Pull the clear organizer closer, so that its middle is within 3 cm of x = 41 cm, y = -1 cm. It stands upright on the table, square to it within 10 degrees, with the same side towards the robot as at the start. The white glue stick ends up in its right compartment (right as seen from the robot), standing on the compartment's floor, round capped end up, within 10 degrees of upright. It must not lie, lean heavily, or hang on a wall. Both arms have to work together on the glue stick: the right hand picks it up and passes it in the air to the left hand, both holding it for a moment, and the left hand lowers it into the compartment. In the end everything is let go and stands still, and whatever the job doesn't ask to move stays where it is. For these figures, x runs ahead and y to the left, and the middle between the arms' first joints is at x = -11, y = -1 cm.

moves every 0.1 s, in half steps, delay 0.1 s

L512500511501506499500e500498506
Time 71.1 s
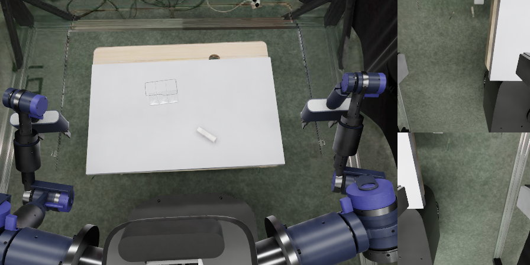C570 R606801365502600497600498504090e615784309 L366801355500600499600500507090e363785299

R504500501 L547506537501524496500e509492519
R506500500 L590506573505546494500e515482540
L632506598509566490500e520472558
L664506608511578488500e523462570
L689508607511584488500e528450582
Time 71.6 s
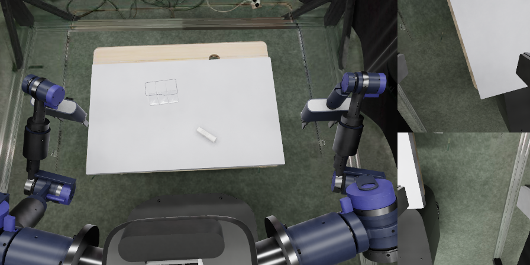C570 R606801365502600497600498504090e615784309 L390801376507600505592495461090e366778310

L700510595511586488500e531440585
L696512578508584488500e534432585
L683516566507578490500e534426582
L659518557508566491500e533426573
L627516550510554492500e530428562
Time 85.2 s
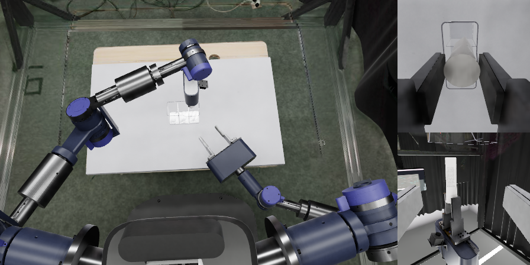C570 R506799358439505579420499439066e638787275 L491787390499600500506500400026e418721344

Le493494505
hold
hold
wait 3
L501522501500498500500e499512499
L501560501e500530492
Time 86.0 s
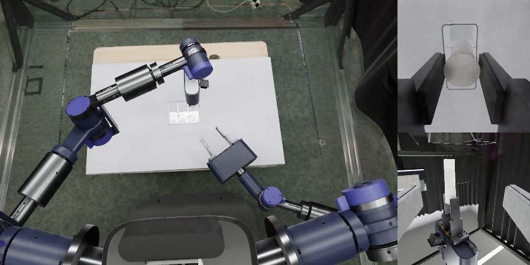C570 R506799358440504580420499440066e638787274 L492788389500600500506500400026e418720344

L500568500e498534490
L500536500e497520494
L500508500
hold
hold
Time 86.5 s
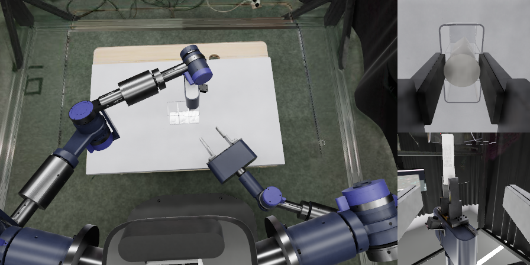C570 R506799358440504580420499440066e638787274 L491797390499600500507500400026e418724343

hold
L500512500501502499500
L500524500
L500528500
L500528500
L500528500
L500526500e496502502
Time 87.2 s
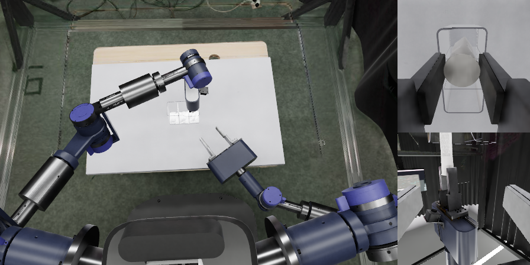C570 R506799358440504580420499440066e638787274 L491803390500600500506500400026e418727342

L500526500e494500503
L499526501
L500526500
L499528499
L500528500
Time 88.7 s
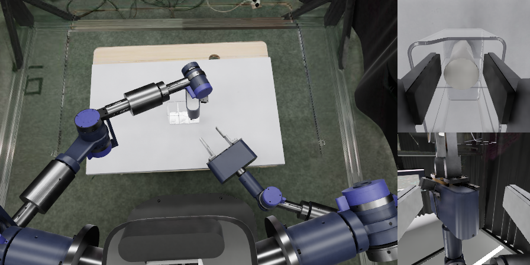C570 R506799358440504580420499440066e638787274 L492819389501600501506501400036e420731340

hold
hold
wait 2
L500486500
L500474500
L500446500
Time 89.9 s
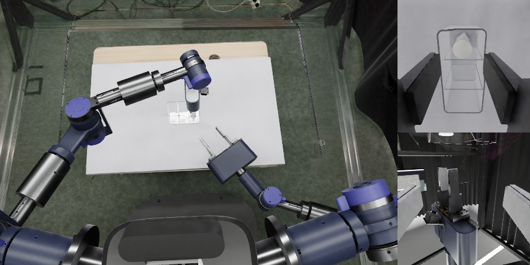C570 R506799358440504580420499440066e638787274 L492799390501600501506501400035e416721345

hold
hold
hold
hold
hold
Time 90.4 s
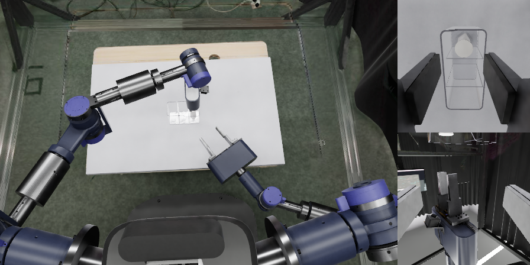C570 R506799358440504580420499440066e638787274 L492799390501600501506501400035e416720345

hold
hold
hold
hold
hold
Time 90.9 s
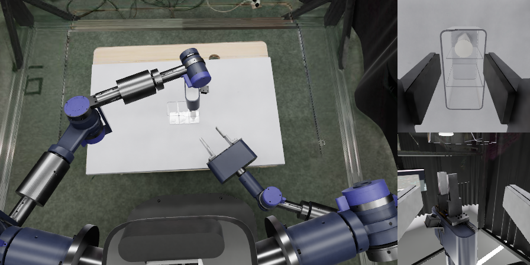C570 R506799358440504580420499440066e638787274 L492799390501600501506501400035e416720345

hold
hold
hold
hold
hold
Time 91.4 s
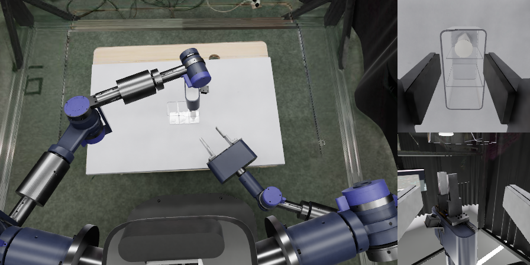C570 R506799358440504580420499440066e638787274 L492799390501600501506501400035e416720345

done
